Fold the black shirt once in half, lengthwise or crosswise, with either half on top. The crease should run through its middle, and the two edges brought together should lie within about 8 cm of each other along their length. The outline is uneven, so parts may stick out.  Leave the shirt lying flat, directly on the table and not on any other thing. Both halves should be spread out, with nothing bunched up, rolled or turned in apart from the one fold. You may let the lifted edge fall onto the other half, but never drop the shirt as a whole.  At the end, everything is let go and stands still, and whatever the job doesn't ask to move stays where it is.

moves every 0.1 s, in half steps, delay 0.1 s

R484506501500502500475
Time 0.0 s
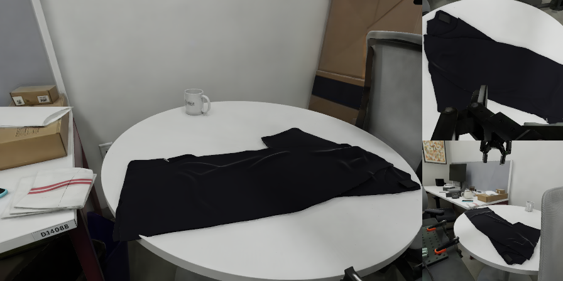C527 R580493357489599495420489441088e599407242

R466514500500502500475
R434528503499506498478
R408538507501510497488
R379550510502512499500
R365560513502514499500
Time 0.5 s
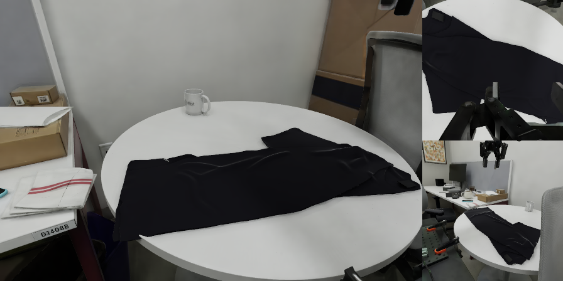C527 R572496356491599495419490442063e597406243

R361564512502516499500
R359566513501516497500
R361566512501516497500
R360566515502516499500
R360568515502518499500
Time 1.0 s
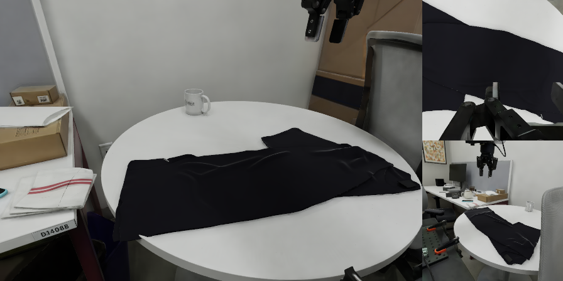C527 R547508356493600496415492448063e591405252

R360568517502518499500
R359568519502518499500
R358566522500516500500
R356568524500516500500
R354572525499516498500
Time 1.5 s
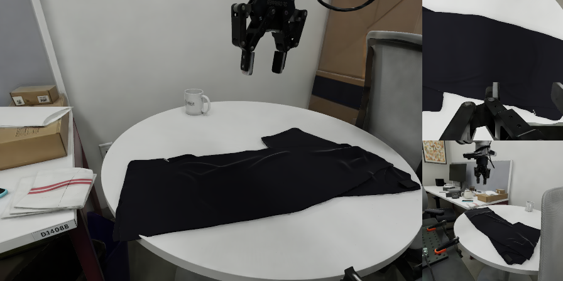C527 R522521356495600498411495455063e582406264

R355576527499516498500
R357578526501516497500
R360582529501516496500
R362584529503516495500
R363586530503516495500
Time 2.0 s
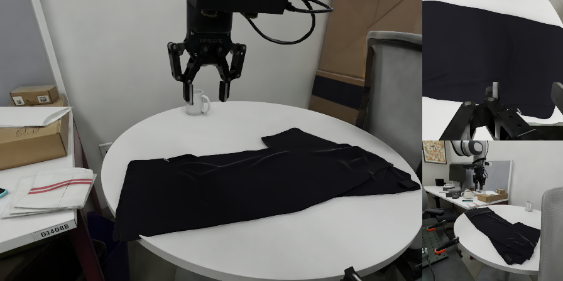C527 R498534356496600498407496463063e568411279

R363590530503516497500
R363594530503516497500
R365596530503514497500
R368602529503514497500
R371606530503514497500
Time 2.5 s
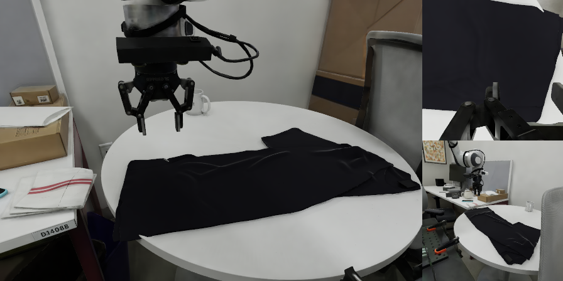C527 R475551357498600498404498471063e552423291

R382608531505512496500
R390608532505510496500
R408600533506508498500
R420592533506506498500
R437576531506504500500
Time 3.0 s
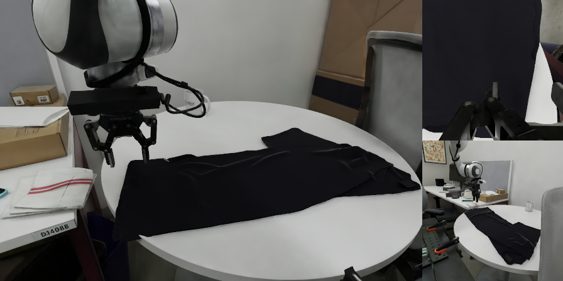C527 R457570357500600497403499476063e538439299

R447562530506502500500
R461544528506502500500
R468532525506502500500
R476516523506502500500
R483506520506502500500
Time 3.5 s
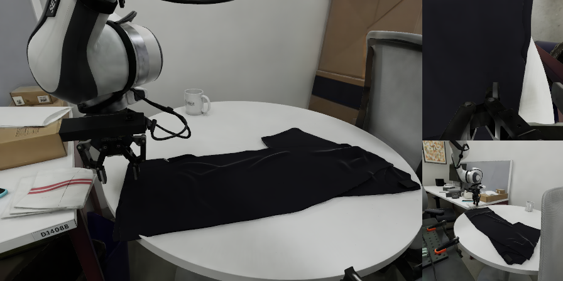C527 R450581359500600497403499476063e532450302

R487500517506502500500
R490498516506502498500
R490498516506502498500
R492500515506502498500
R493502511
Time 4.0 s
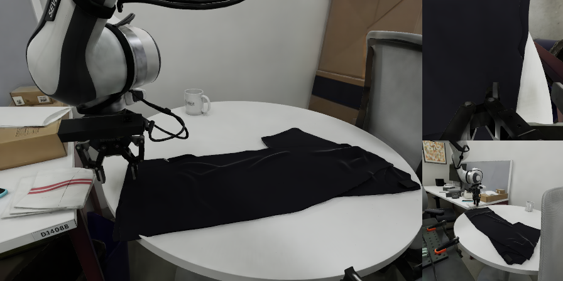C527 R449581360500600498403499477063e531452302

R496502506
R499502503
hold
hold
hold
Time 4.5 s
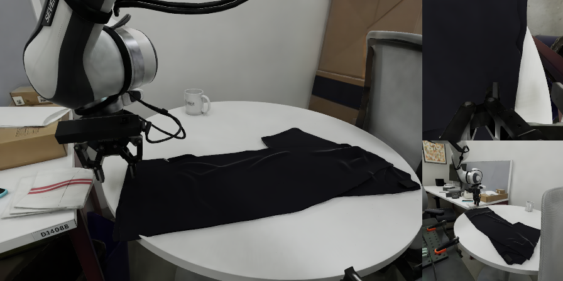C527 R448581361500600500403500477063e530453302

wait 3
R500504500
R498510501
R496514501
R496518501
R496522501
R494520502
R494522502
R494522502
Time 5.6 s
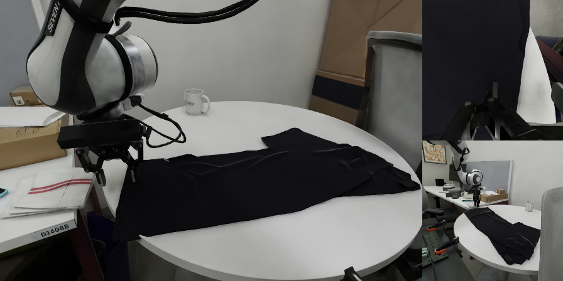C527 R448584361501600499403501477063e529455303

R494520502
R494520502
R493520504
R493520504
R491520505
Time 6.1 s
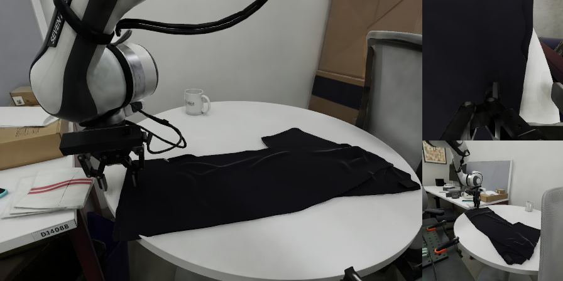C527 R448588361501600499403501477063e528457303

R491522505
R491520505
R491522505
R491524505
R491526505
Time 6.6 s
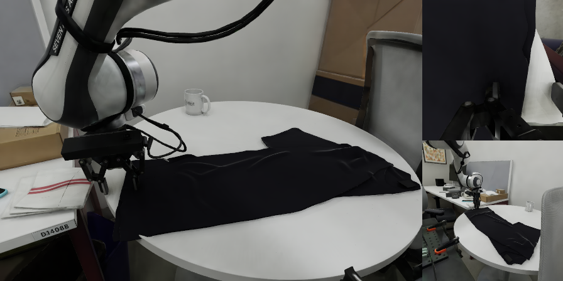C527 R449590361502600498403501477063e528459304

R491530505
R500500500500500500500
R500500500
hold
hold
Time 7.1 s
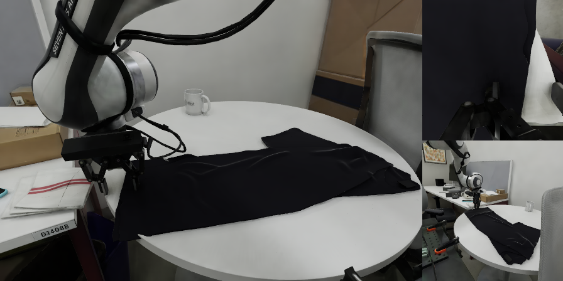C527 R448590361502600498403501477064e528459304

R503502497500500500460
R503502497500500500460
R503502497500500500460
R501506491498500501460
R501508489497500499460
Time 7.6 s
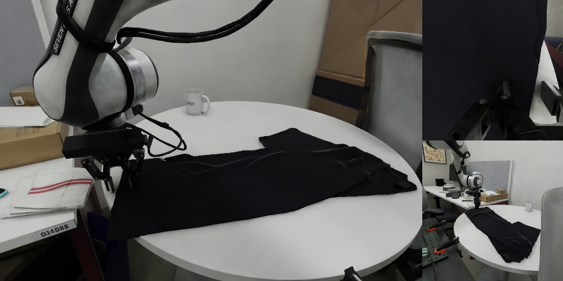C527 R448589362502600499403501478041e528459304

R502512487497500499469
R511516488497500497479
R514518491497500497489
R515516493497500497490
R515516493497500499490
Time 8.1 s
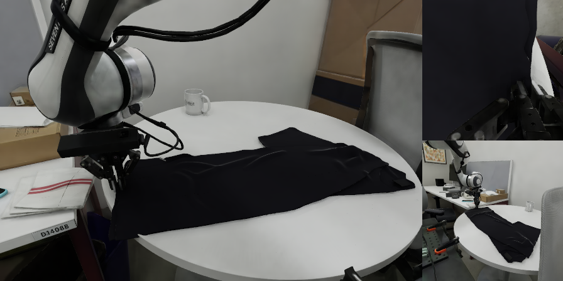C527 R447589362501600500403501477010e528459303

R513516494497500499490
R513514494
R513514494
R513514494
R513514494
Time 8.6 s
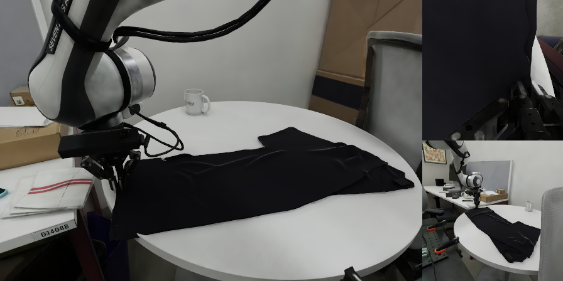C527 R447589362501600500403501477010e528459303

R513512494
R513512494
R513512494
R510512492
R510512492
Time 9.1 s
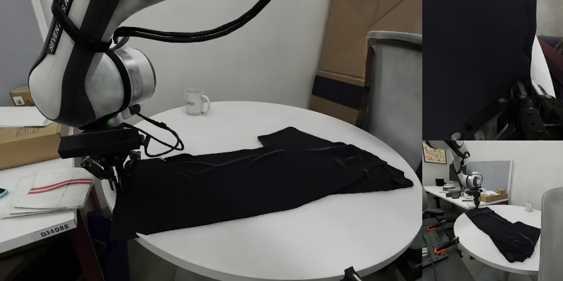C527 R447589362501600499403501477010e527459303

R510512492
R510512492
R510512492
R510512492
R511492494
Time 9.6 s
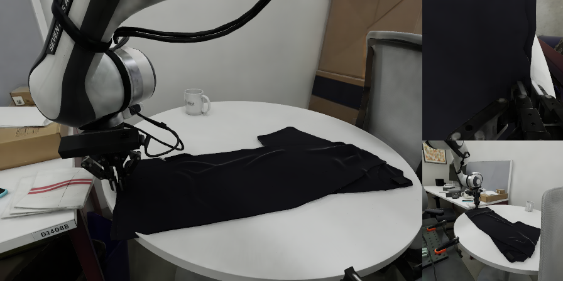C527 R447589362501600499403501477010e528459303

R511472494
R511434494
R513398494
R513358496
R513328494
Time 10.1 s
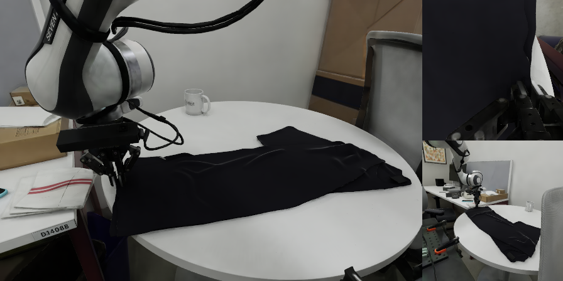C527 R447584362502600499403502478010e529456302

R518314490
R521314487
R527320487
R531326486
R538330488495498504491
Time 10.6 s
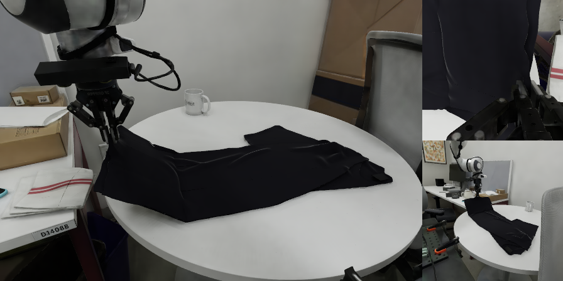C527 R448554364503600501402503479009e535441298

R543334490495496504491
R552336491495496504491
R559340493495494504491
R572346495495494504491
R580352499496494506491
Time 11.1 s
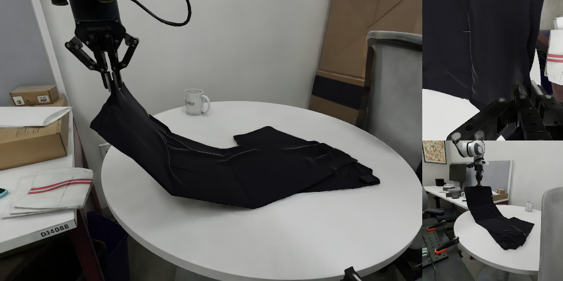C527 R455526366504600500402504480009e543429293

R595362500496494506491
R604372504496494506491
R617386504496494506491
R626398505496494506491
R634414504496492506491
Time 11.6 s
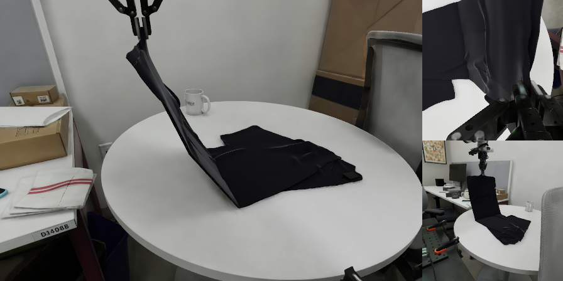C527 R470505371505600500402505480009e553420288

R638424505496492508491
R643440506496492508491
R645452505496494508491
R645470505496494508491
R644482503497492509491
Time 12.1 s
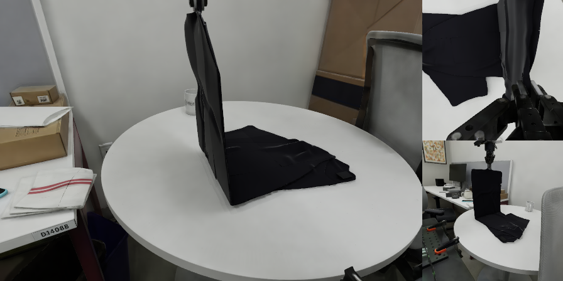C527 R499493378505600499402505480009e566412282

R642500504497492511491
R637512506499492515491
R632528509500494519491
R626540511501494521491
R619554511501494523491
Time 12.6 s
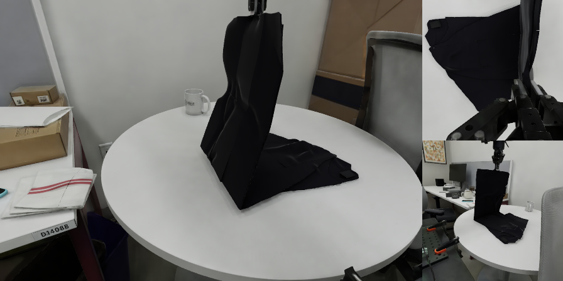C527 R527496383503600495402502480009e576409278

R612564514503494522491
R603576512502494520491
R596586511504494520491
R588596511504494518491
R583604517504494518491
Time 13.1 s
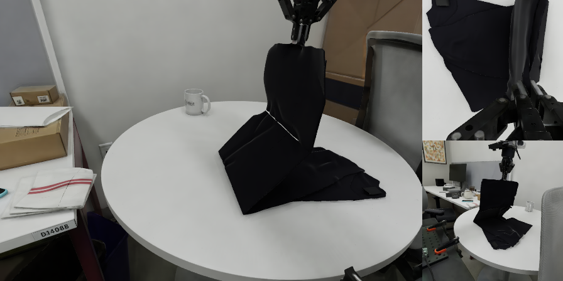C527 R551511386494600493402493481009e581409279

R581608522505494515491
R582610526504494513491
R588606530506494511491
R593602533505494509491
R599590537507494508491
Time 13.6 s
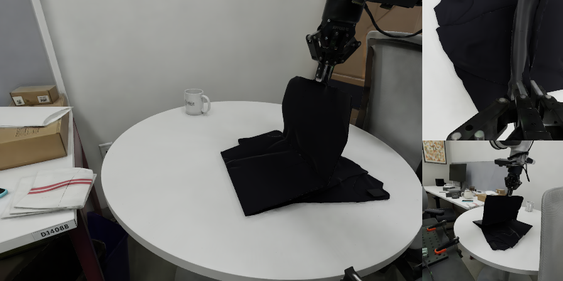C527 R567530388489599492403487480009e581411286

R603580538506496506491
R599568539508496506491
R594562543508496504491
R582558545508496504491
R571560544508496504491
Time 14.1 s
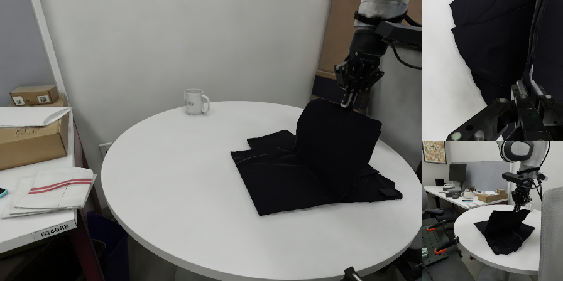C527 R589547391487599491403485480009e582417298

R558560542509496503491
R551562540509496501491
R542560539508496499491
R533556537508496499491
R518544534508496499491
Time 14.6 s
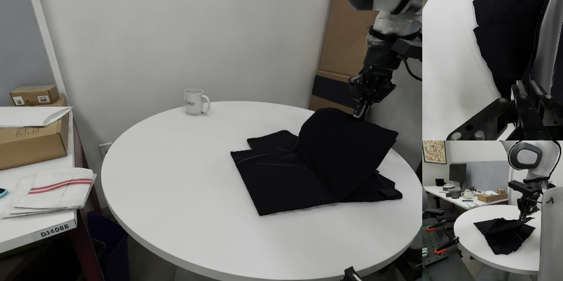C527 R599554393485598491403484480009e584422304

R506532532509496501491
R499524528509498501491
R496520527509498501491
R495518525509498501491
R495518525509498501491
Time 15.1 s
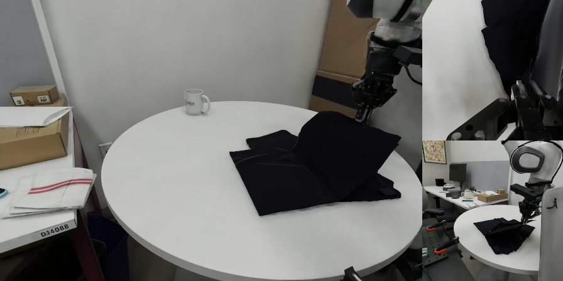C527 R602558395486598490403484479009e585424307

R495516525509498501491
R495516525509498501491
R495516523509498501521
R495516523509498501521
R495516523509498501521
R492512521509498501511
R495504516507498502500
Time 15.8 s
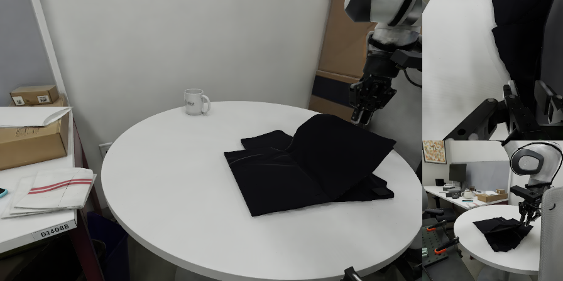C527 R602559395486599491403485479027e584425308

R499496511505498503500
R502490508
R503490503
R502492499
R497494497
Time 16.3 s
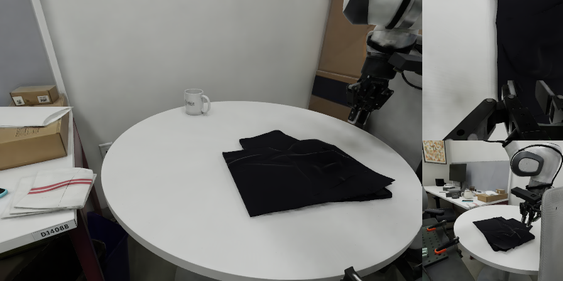C527 R602560398486599494404485478030e585426309

R496496495
R496496495
R494472494499500498540
R491446492501500496540
R481406487501500491540
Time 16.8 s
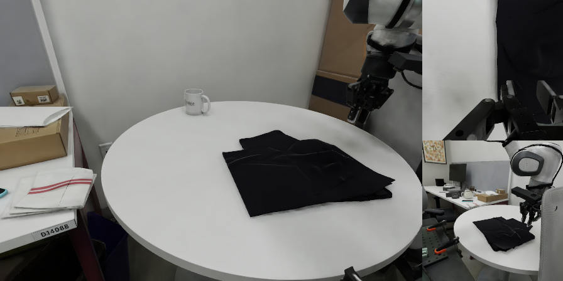C527 R601560398486599495404485478032e585425309

R473374475501500485540
R458360455500502481537
R446358438500504481528
R436366422500504481518
R434376414500504481509
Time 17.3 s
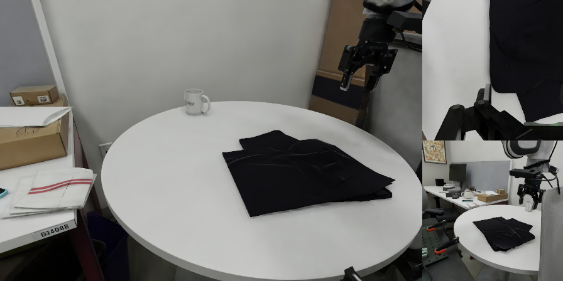C527 R595538399494600499403494475084e584416296

R455418426498506486500
R479458444497506491500
R501490460496506495500
R514508472496506493500
R514510479496506493500
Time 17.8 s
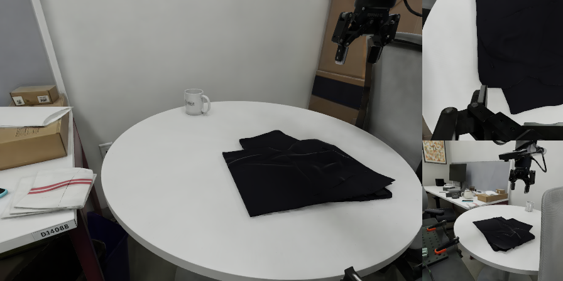C527 R586523391498600501403498475088e585409281

R509508482496504493500
R504504488496504495500
R501500491
R500498494
R501496496
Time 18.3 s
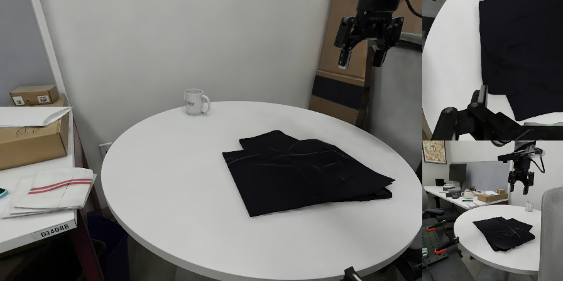C527 R588525389501600499403500477088e585409281

R499496498
hold
hold
hold
hold
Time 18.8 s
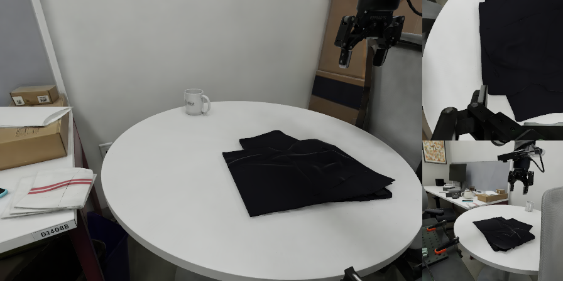C527 R588525389501600498403500477088e585409281

hold
hold
hold
hold
hold
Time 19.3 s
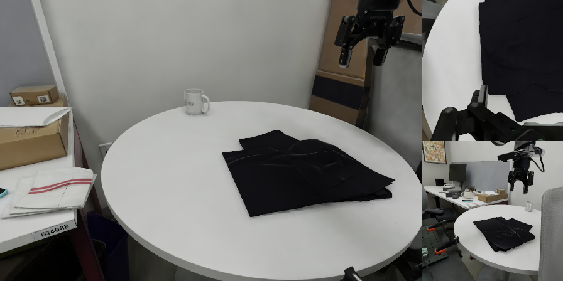C527 R588525389501600498403500477088e585409281

hold
hold
hold
hold
hold
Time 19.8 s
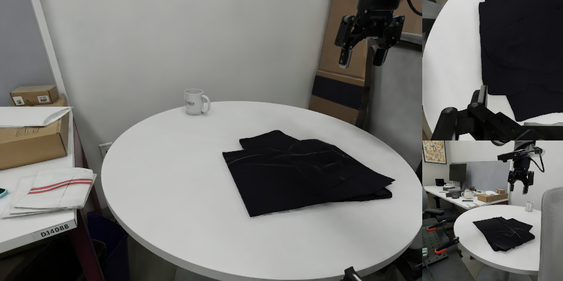C527 R588525389501600498403500477088e585409281

done
